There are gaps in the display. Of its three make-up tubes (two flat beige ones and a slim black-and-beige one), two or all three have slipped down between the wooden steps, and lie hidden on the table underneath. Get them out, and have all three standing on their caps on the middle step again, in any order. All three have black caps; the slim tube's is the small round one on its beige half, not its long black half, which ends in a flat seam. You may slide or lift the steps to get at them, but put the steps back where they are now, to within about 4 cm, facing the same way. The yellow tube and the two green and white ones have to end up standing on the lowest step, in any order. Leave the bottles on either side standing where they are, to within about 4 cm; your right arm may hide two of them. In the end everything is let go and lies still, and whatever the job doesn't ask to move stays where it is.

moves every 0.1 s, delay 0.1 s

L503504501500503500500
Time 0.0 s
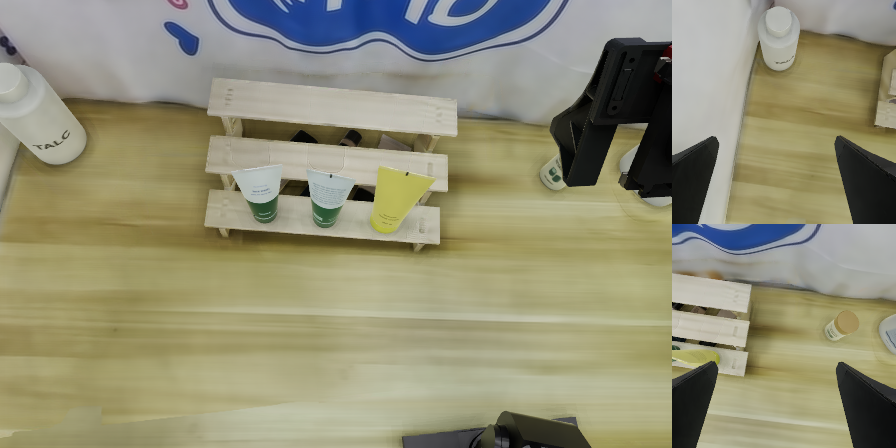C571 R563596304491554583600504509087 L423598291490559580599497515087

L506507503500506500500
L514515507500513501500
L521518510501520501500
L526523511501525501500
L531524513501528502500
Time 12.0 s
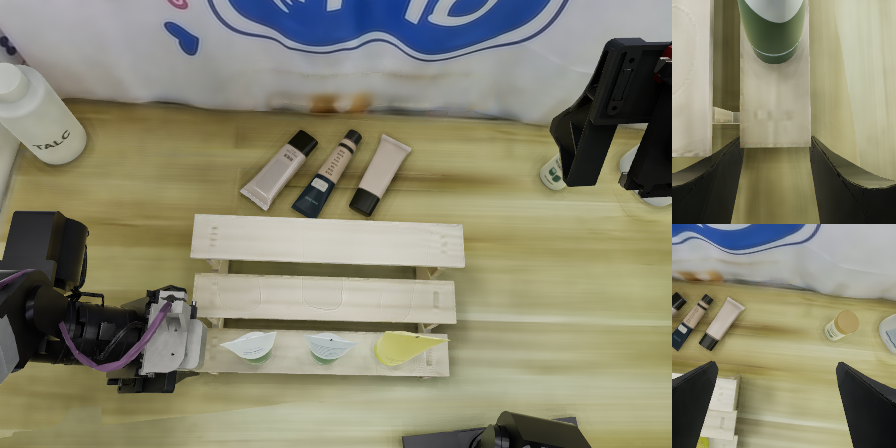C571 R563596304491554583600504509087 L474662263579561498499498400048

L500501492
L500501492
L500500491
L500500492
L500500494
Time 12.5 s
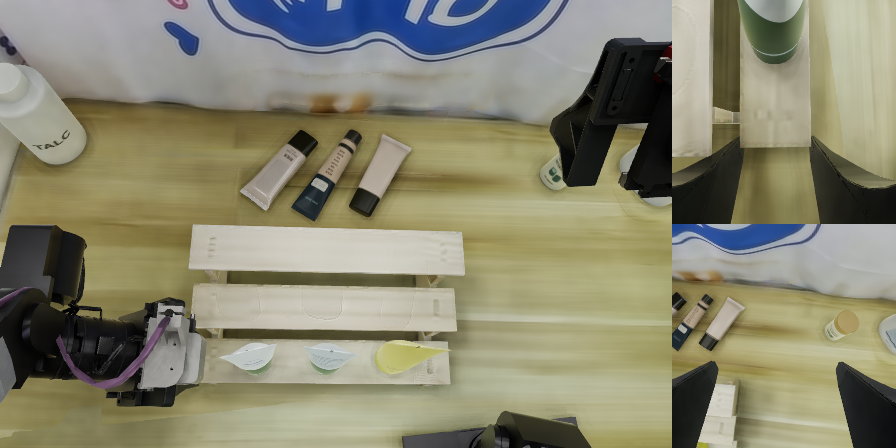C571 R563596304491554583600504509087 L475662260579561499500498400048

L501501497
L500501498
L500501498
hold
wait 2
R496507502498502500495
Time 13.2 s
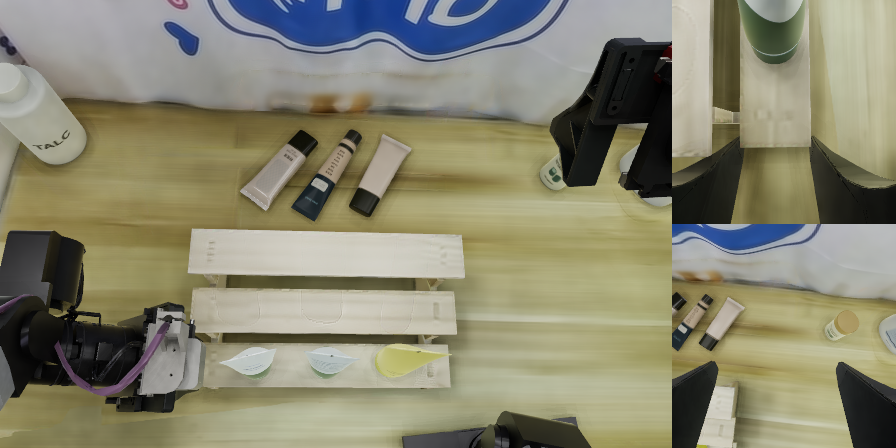C571 R563596304491554583600504509087 L475662260579561499500498400048

R492514503497503501495
R486526506494507501491
R484535508492511502494
R485535509492513502500
R488537509491515502494
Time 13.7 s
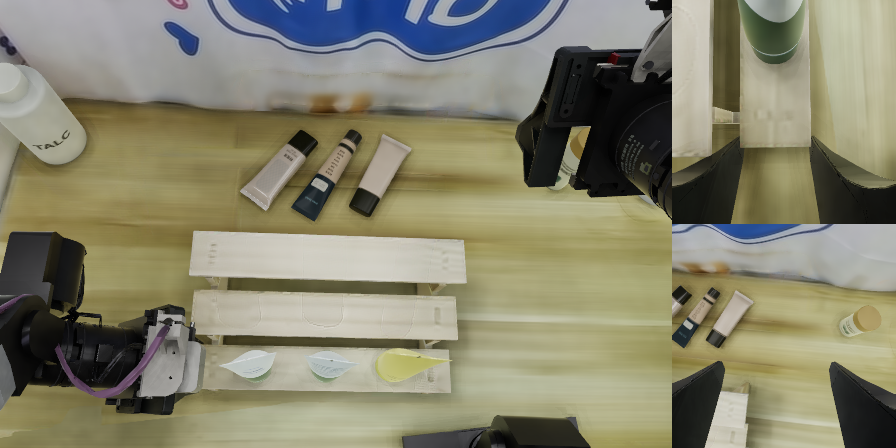C571 R556605306492560579600505506077 L475662259580561498499498400048

R488537509492516502494
R486538510492516502500
R492527506494514501500
R492527507494514501494
R489528508495514501494
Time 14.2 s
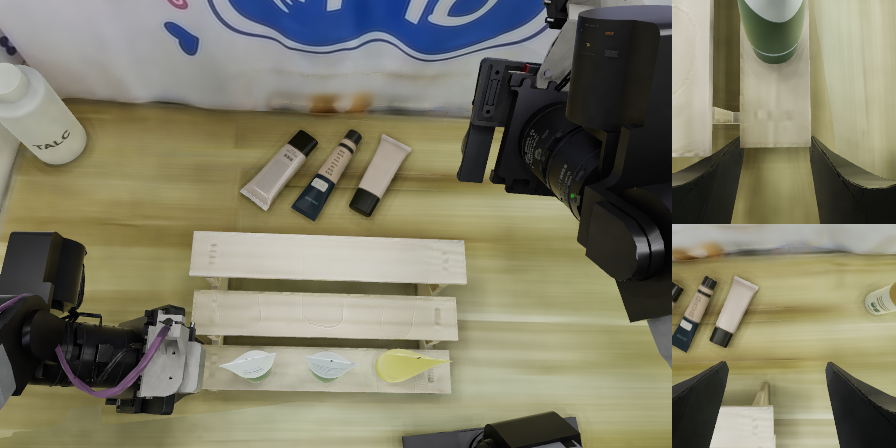C571 R550618309501569573600506493069 L475662259580560498499498400048

R483537509493514501500
R489529506494512501500
R490527506495512501494
R487528508496513501494
R482536509494513501500
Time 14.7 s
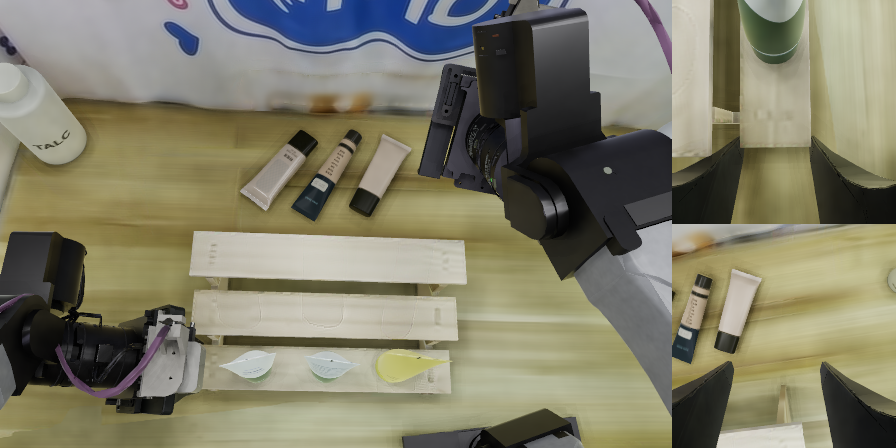C571 R543630312508575565598506481061 L475662259580560498499498400048

R488529506495511501500
R489528506495512501495
R485528508495512501495
R480534510494512501500
R485521510497510502500
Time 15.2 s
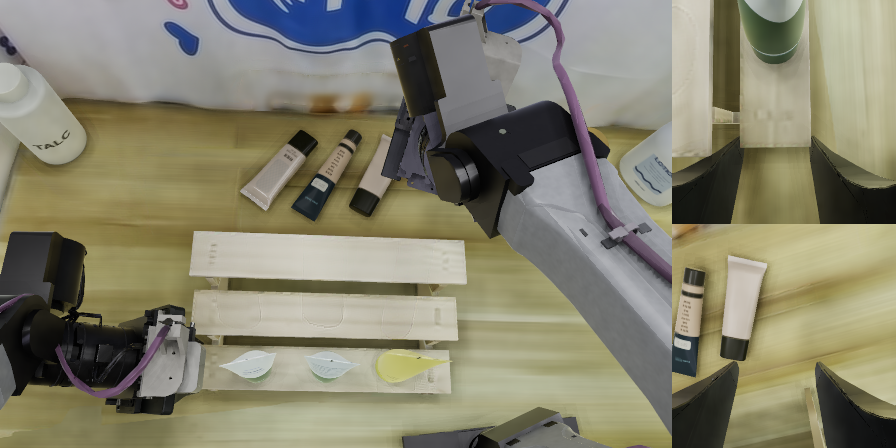C571 R537644313515583554595503470056 L475662259580560498499498400048

R485513513500510502500
R485508516502510502500
R483511515501509502500
R486511513500508501500
R488507513501507501500
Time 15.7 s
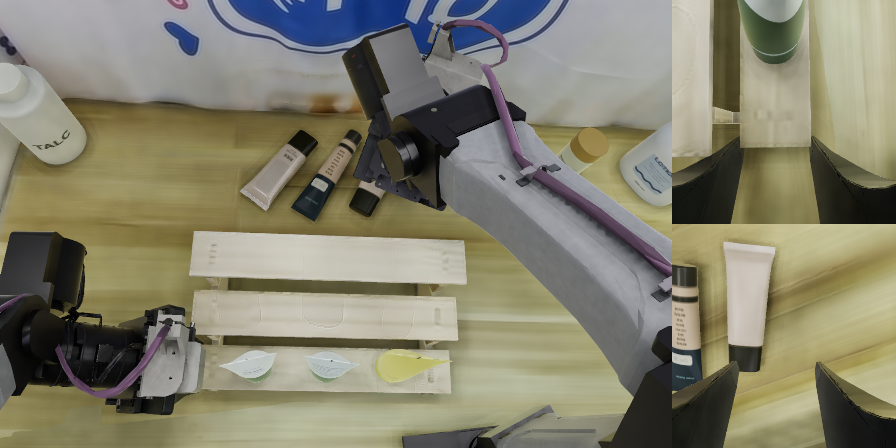C571 R532654314519587545592501460056 L475662259580560498499498400048

R490503512502506501500
R492502510502505500500
R492502510502504500500
R492502509502503500500
R492502509502503500500
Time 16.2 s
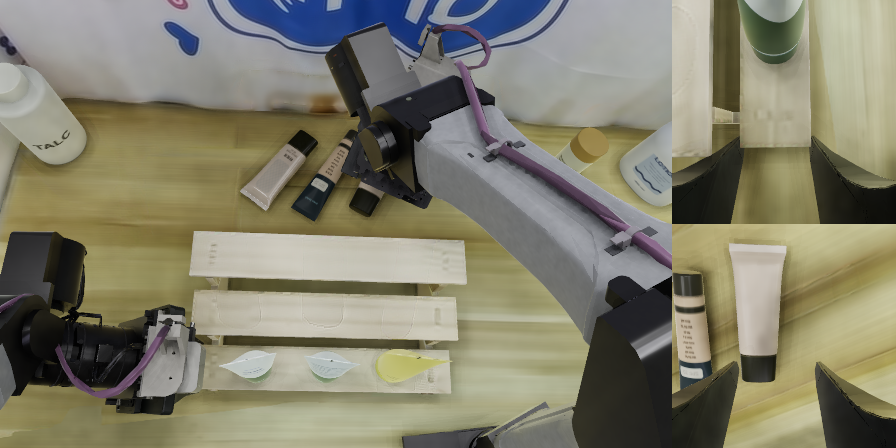C571 R529658316520588543589501455056 L475662259580560498499498400048

R492502509502503500500
R492500509502503500500
R494498509502502500500
R495496508503502500500
R496496507
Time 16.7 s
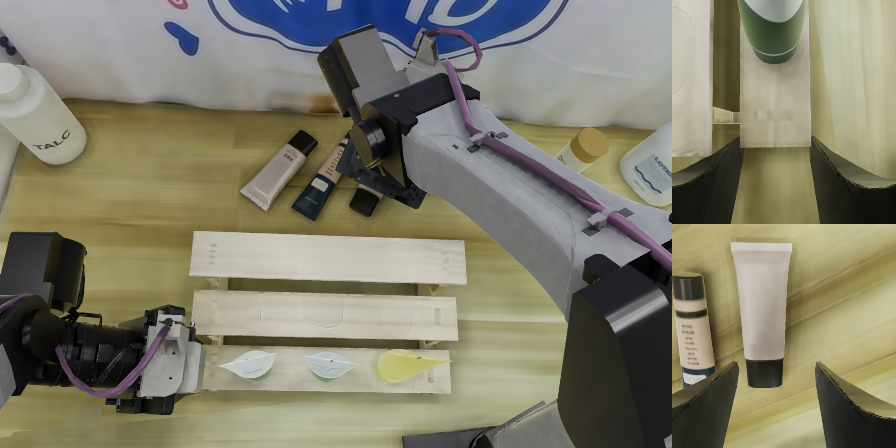C571 R528660317521589541589501453056 L475662259580560498499498400048

R496496506
R496496506
R497497506
R499498504
hold
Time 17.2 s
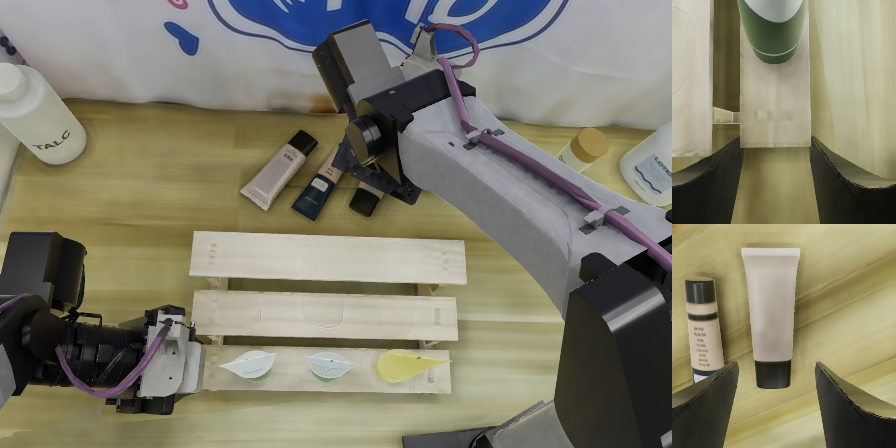C571 R527659318521588543588502453056 L475662259580560498499498400048

hold
hold
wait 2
R500505501
R499510503
R499516505
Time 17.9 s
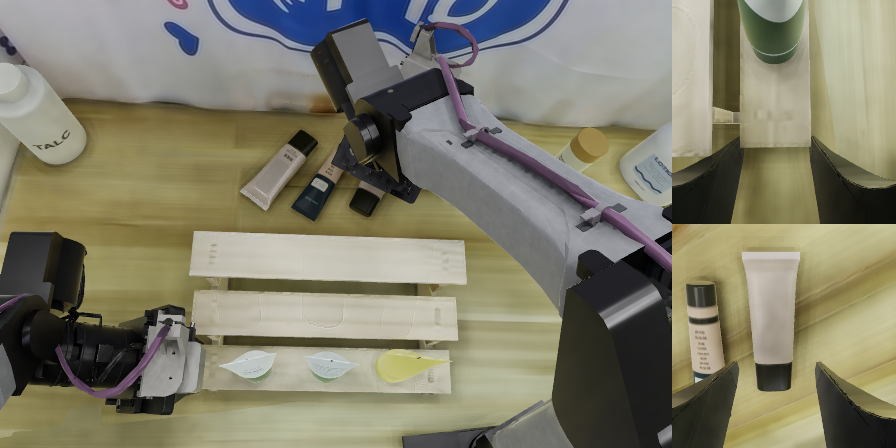C571 R527659319521587544588502452056 L475662259580560498499498400048

R500519505
R502519502
R504518499
R506517497
R508517495497499498500
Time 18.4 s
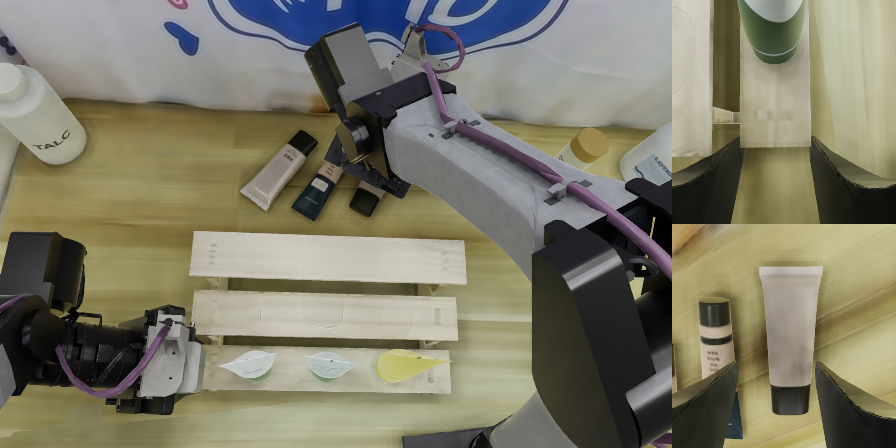C571 R525664323520587546588504452056 L475662259580560498499498400048

R509518493496499498500
R509519493496499498500
R509519493496499498500
R509517492496499498500
R509517490495499498500
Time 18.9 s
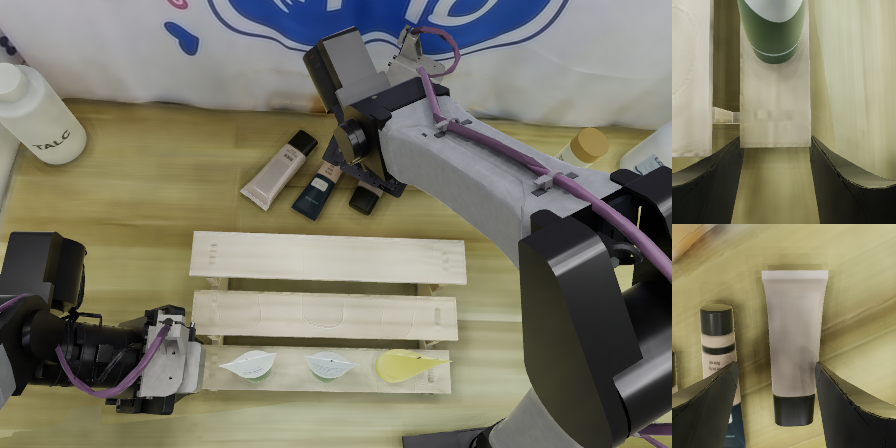C571 R525666324520586547588505453056 L475662259580560498499498400048

R509516489495499499500
R508515489495500499500
R508514489495500499500
R508512490496500499500
R506508493497500500500
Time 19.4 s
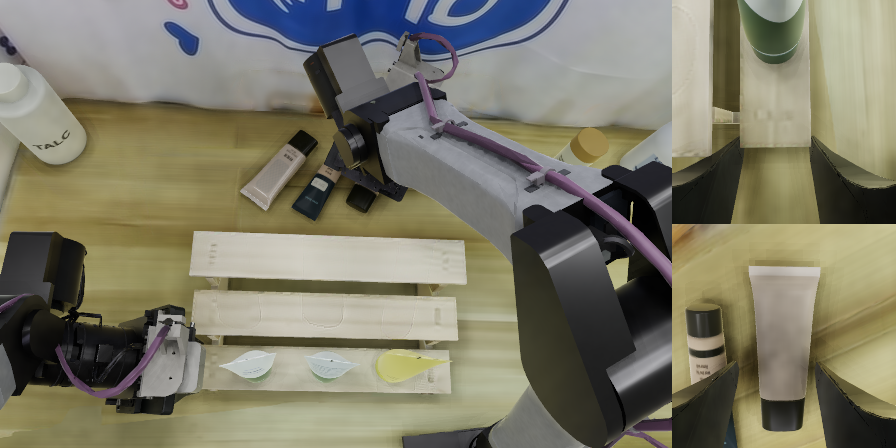C571 R526669322522587544588502453056 L475662259580560498499498400048

R503504497
R502503498
R502503498
R502502498499499500472
R502502498499500500472
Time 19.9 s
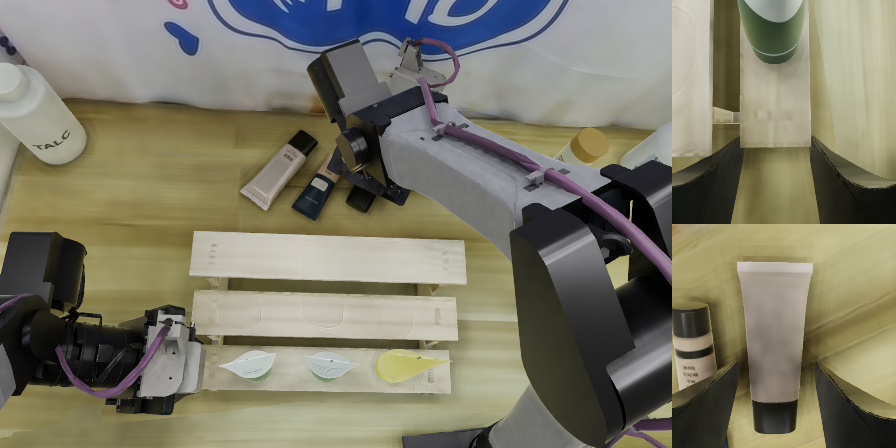C571 R526669322522587544588502453050 L475662259580560498499498400048

R502502497499500500484
R502501497499500500493
R502501497499500500494
R502501497499500500494
R502501497499500500504
R502501497
R502501497
R502501497
R502497497
R502493497
R504487497499504500500
R505481497499508500500
R506479501501516501500
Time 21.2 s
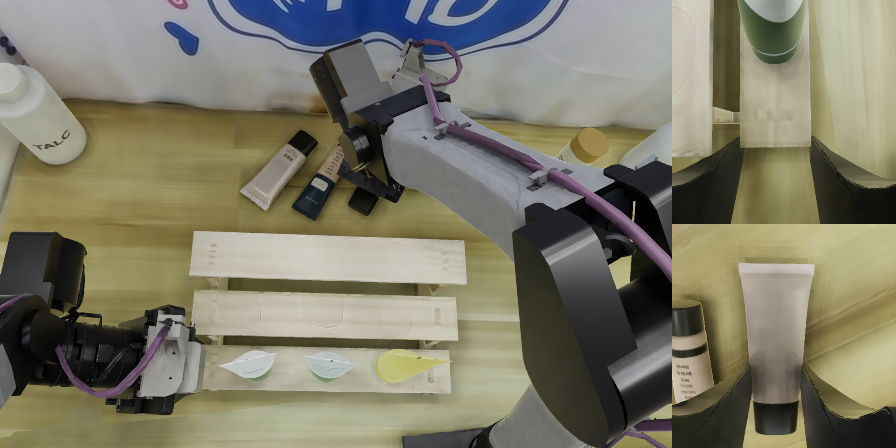C571 R528669319524589539587498451033 L475662259580560498499498400048

R504478507505522502500
R504477514509527502500
R505479516510529501500
R507482515510531500500
R508484515509531500500
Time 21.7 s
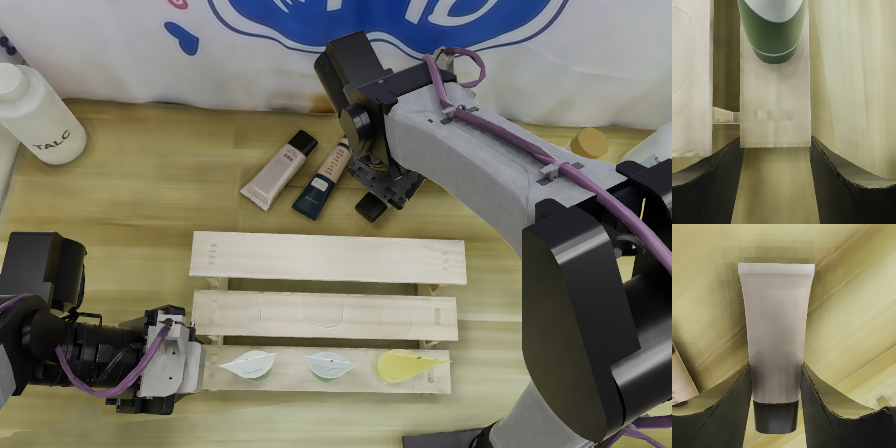C571 R532666315535590528571495429033 L475662259580560498499498400048

R508486515510532500500
R507488516510531500500
R507491515510531500500
R508493514510531499500
R508494513510531499500
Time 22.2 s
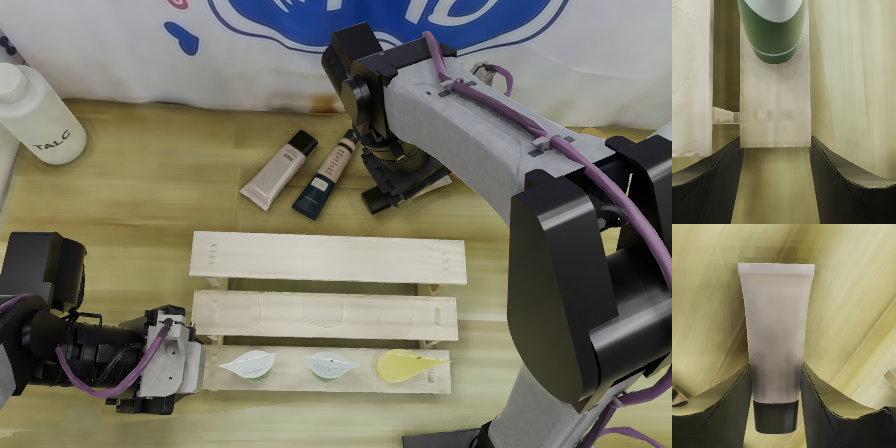C571 R535665315544589514540494409033 L475662259580560498499498400048

R508494514510531499500
R507495514509529499500
R507496514509528499500
R503496513508520499500
R499497512508514500500
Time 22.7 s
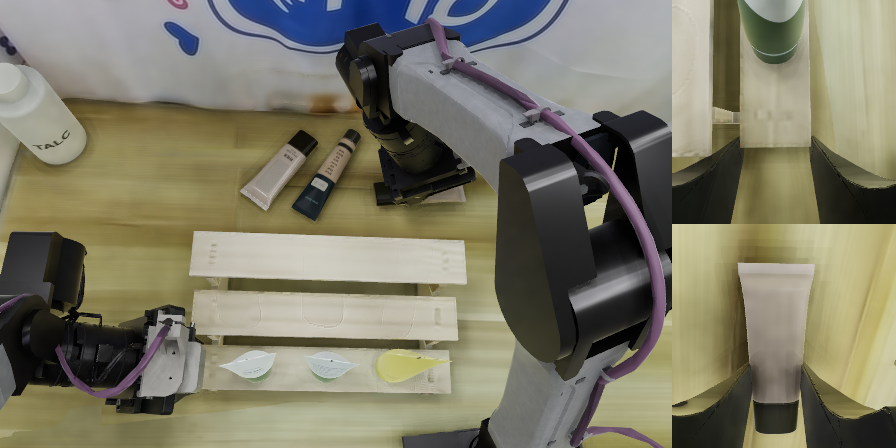C571 R540667315550587501508496400033 L475662259580560498499498400048

R497498512507509501500
R497499511506508501500
R498499510505506500500
R498500510504504500500
R497501510505503500500
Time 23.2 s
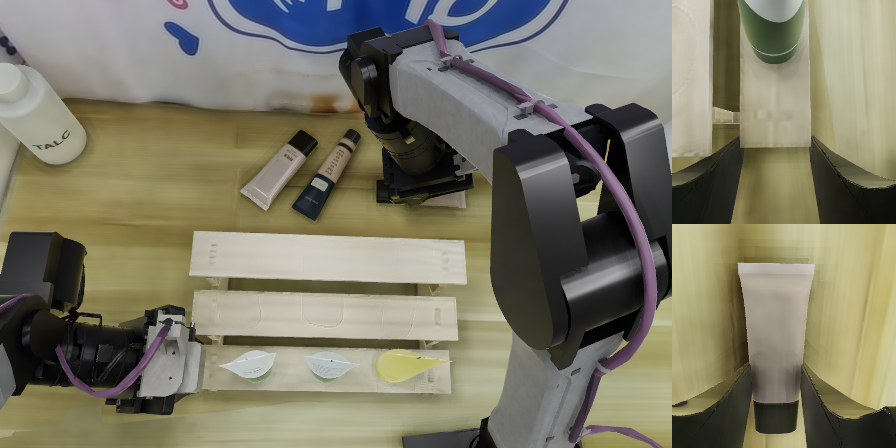C571 R540669315550587498501498400033 L475662259580560498499498400048

R497499510504502501500
R497499509504502500500
R497499509504502500500
R497499509504502500500
R497499509504502500500
R497499509504502500500
R497499508504502500500
R498499506
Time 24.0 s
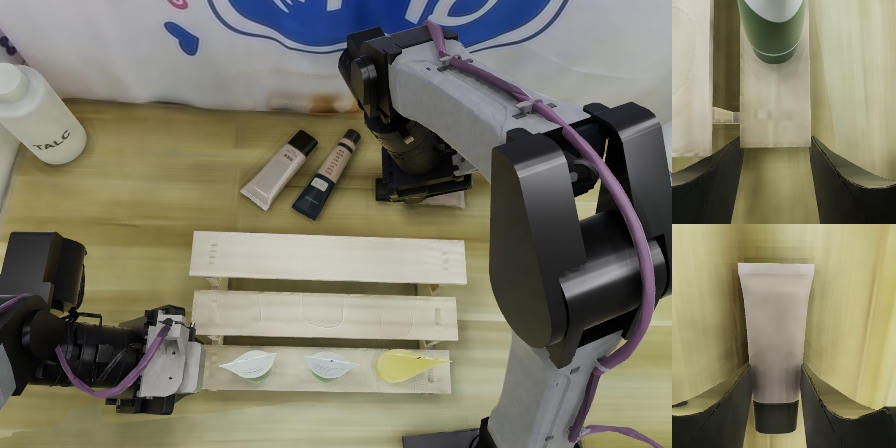C571 R539669316550587500499500400033 L475662259580560498499498400048

R499499504
R500499502
hold
hold
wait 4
R501499500500499500522
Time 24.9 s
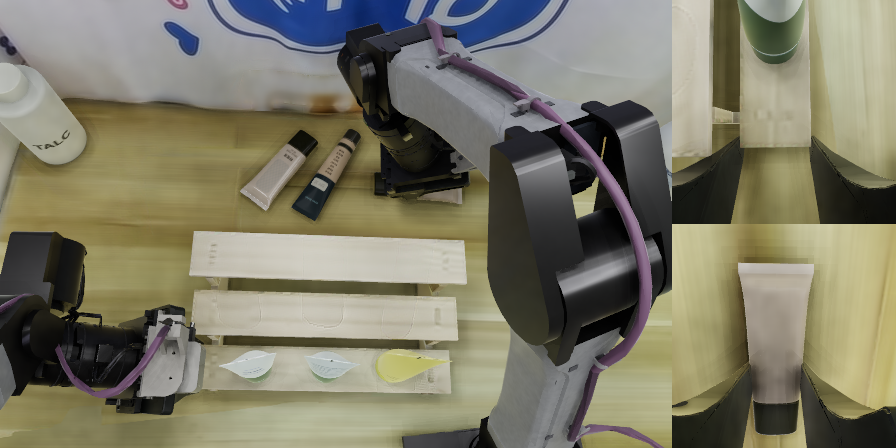C571 R539669317550587500498502400033 L475662259580560498499498400048

R501499500500499500522
R500499500499499500514
hold
hold
hold
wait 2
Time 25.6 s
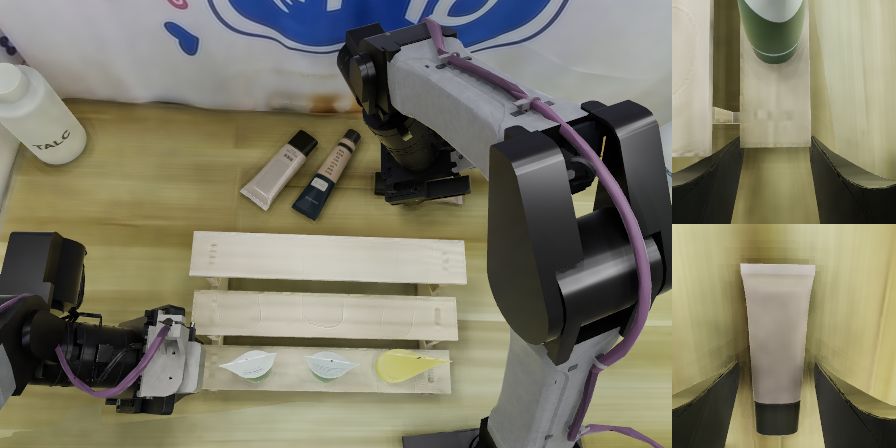C571 R539669318550587501498502400054 L475662259580560498499498400048

hold
hold
R498495499
R497489499
R493481499501498500500
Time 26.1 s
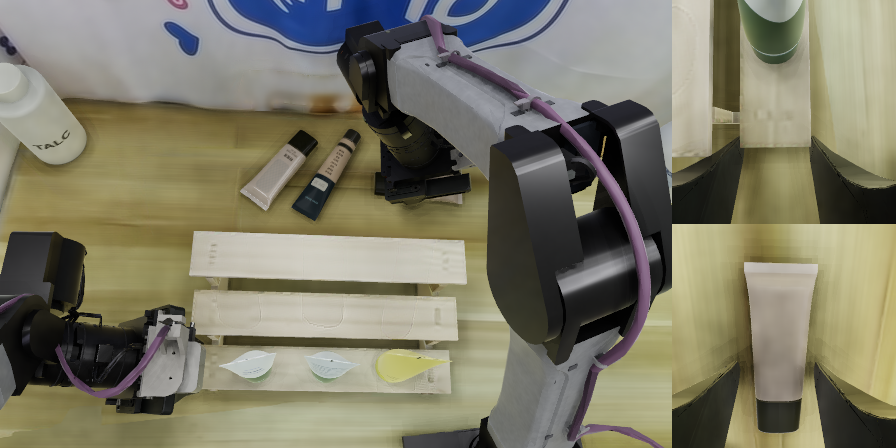C571 R539668318550586500498501400054 L475662259580560498499498400048

R489474500502496500500
R480472502504489499500
R473471505506483498500
R470472504507479497500
R471471504508477497500
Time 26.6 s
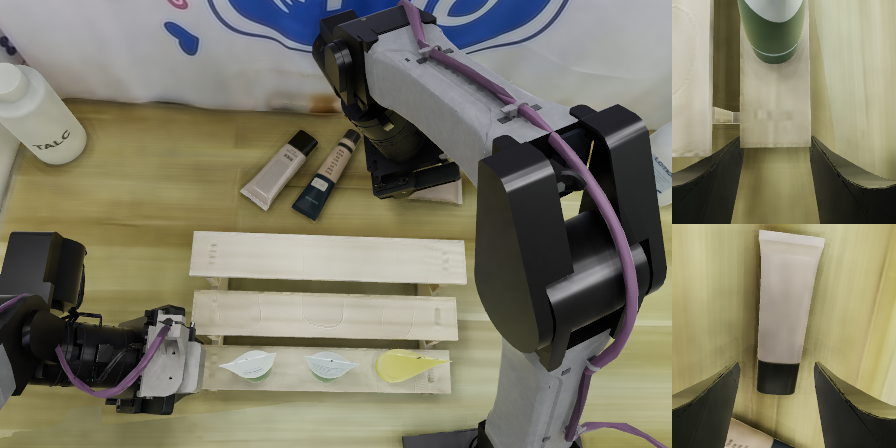C571 R533663318552586506510501401054 L475662259580560498499498400048

R473473506509476496500
R475474508509475496500
R477478507509474495500
R479481505509474495500
R478485501508474493500
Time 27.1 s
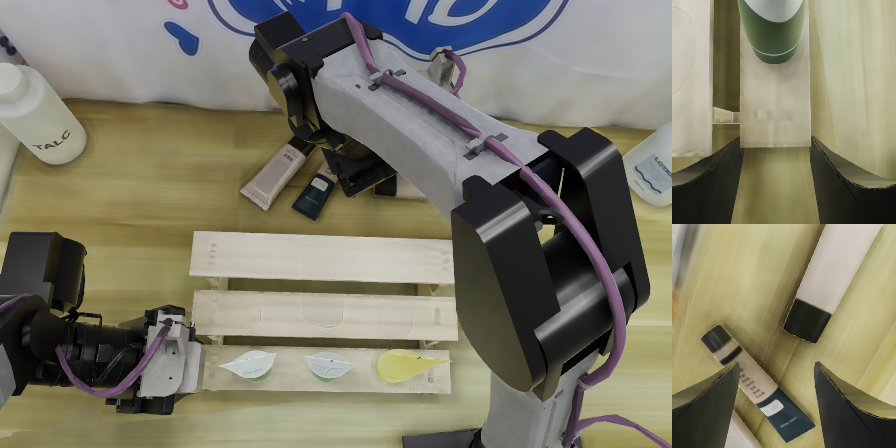C571 R519658322547582533544511411054 L475662259580560498499498400048

R477489496506475491500
R471493494505477490500
R468495492505479490500
R472497493505483491500
R474500495505486492500
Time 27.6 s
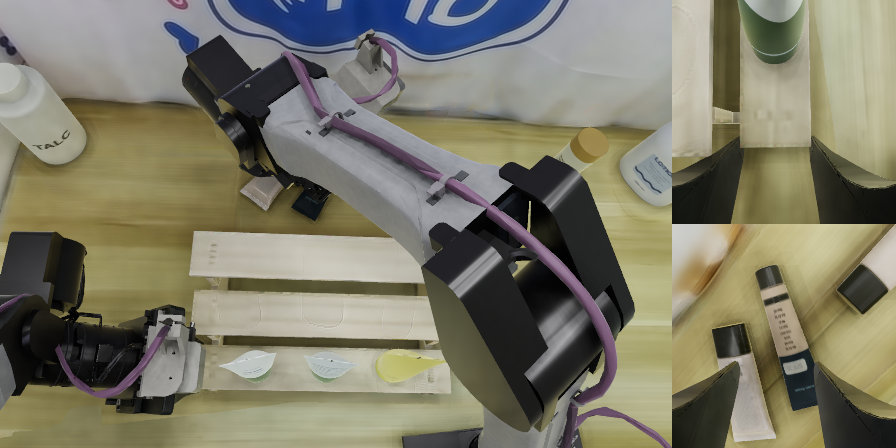C571 R507657322541575551568512427054 L475662259580560498499498400048

R478503498504489492500
R479503499504491493500
R480500500504492495500
R482498501505494497500
R487497501504495498500
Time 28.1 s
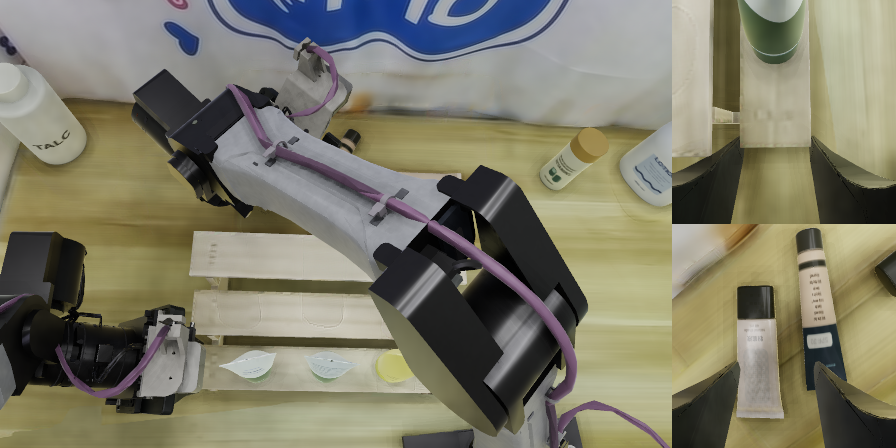C571 R498658320539570560579509439054 L475662259580560498499498400048

R489497501503496498500
R490498500503497498500
R489498500503496498500
R489499499503496498500
R488499500503496498500
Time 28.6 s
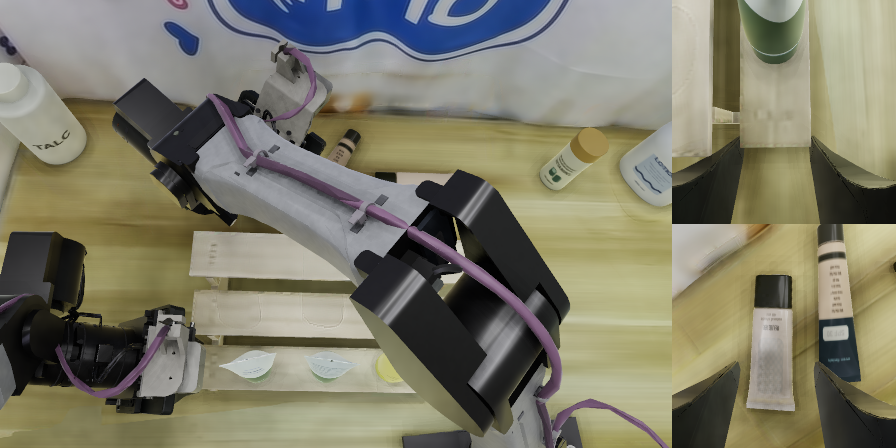C571 R494659320537568563581508443054 L475662259580560498499498400048

R491498500503497498500
R494498501502498499500
R496497501
R497497501
R497498501
